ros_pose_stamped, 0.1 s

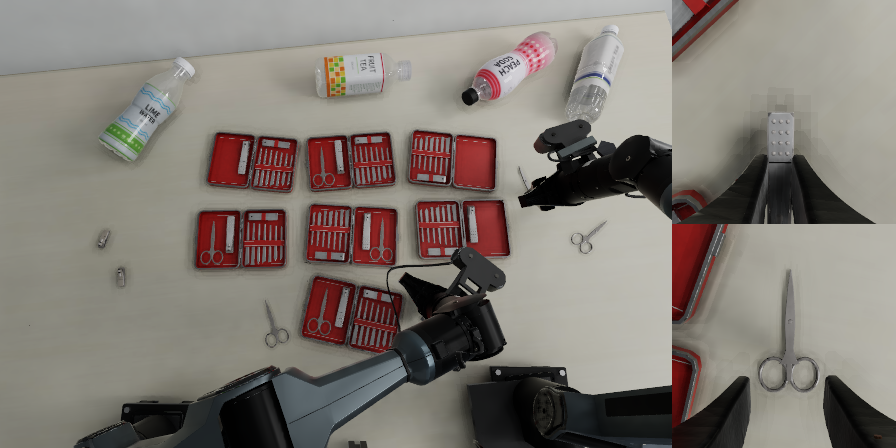R 341 -393 42, 17 4 -98, 21 -98 0, 43. L 162 -174 28, 12 -9 -99, -71 -71 -2, 13. Camera 156 -4 702, 24 -1 -97, -9 -100 -1
right_pose: {position: {x: 0.3411, y: -0.3925, z: 0.0424}, orientation: {x: -0.990, y: -0.105, z: -0.089, w: 0.010}}
right_gripper: {position: 0.0425}
left_pose: {position: {x: 0.1620, y: -0.1736, z: 0.0278}, orientation: {x: 0.921, y: -0.382, z: 0.076, w: 0.020}}
left_gripper: {position: 0.0126}

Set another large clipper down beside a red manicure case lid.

right_pose: {position: {x: 0.3457, y: -0.3921, z: 0.0462}, orientation: {x: -0.990, y: -0.108, z: -0.094, w: 0.013}}
right_gripper: {position: 0.0434}
left_pose: {position: {x: 0.1626, y: -0.1770, z: 0.0378}, orientation: {x: 0.920, y: -0.380, z: 0.087, w: 0.031}}
left_gripper: {position: 0.0000}
